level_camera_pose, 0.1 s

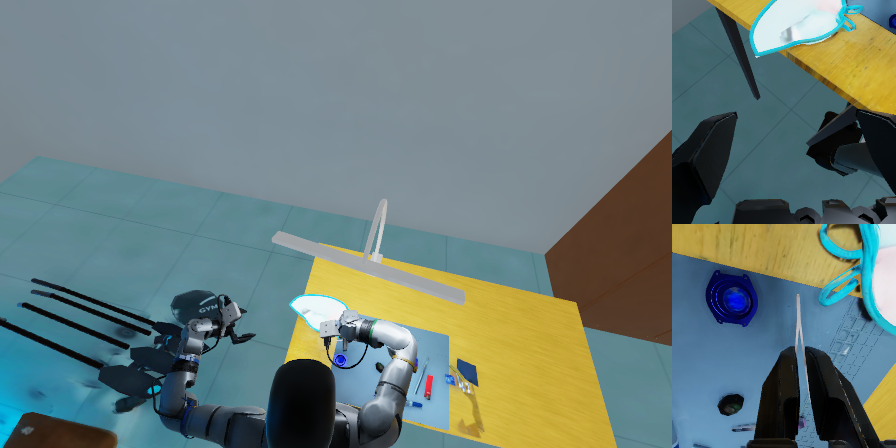R 56 1024 328, 1 100 0, 0 0 100, 7. L -262 946 350, 67 64 37, 50 -2 -87, 82. Camera 1079, 1 78 62, 100 -2 0
R514756332501600500500500600007 L435737338567564537550498413082

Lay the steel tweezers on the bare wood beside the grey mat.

R513756332500600501497499600000
